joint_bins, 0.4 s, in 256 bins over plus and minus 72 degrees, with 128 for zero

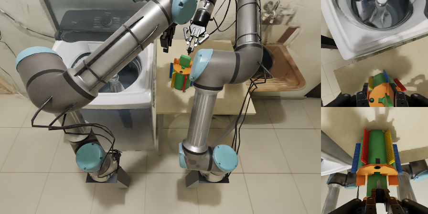R joints 84 -56 37 -17 -76 191, 479 -154 1082, -75 33 -58, -41 -91 0, 17. L joints 37 -82 60 -69 -90 58, 427 -37 1130, 0 0 -100, 94 -35 0, 41. Camera -184 3 1611, 52 -1 -85, 0 -100 2

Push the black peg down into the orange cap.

128 128 128 128 128 128 1 128 128 128 128 128 128 123
